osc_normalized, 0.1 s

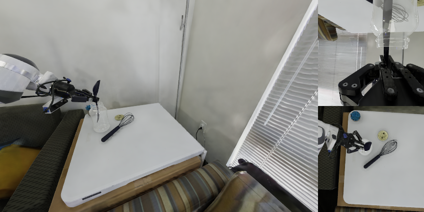R 668 250 199, 61 -70 -38, 74 67 -4, 12. Camera 405 -299 440, 76 46 -45, 54 -84 5

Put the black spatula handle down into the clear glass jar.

[-0.001, -0.001, -0.002, 0.003, 0.003, 0.001, 0.43]
